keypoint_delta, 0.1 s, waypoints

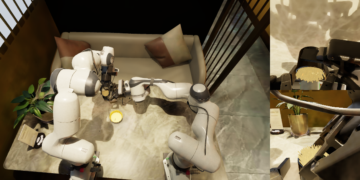R -222 1065 641, -98 22 -1, -1 0 100, 88. L -215 1051 644, -9 76 -64, 99 1 -14, 59. Camera 1165, 1 84 54, 100 -1 0

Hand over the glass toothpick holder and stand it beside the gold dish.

R501501499501500500501500500 L497498494462500506540500495
